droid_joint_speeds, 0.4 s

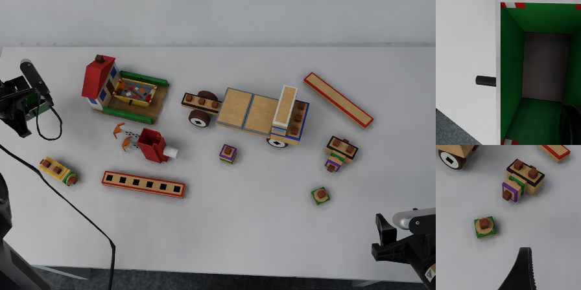R joints 8 22 -20 -1 42 1, 168 -277 169, 76 10 -64, 14 -99 1, 57. L joints 23 113 -90 2 55 77, 419 479 104, 23 14 -96, -80 -54 -27, 2. Camera 1 -6 849, 41 6 -91, 1 -100 -6

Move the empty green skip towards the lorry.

[0.00, 0.00, 0.00, 0.00, 0.00, 0.00, 0.42, -0.36, -0.31, -0.12, 0.03, 0.18, -0.10, 1.00]
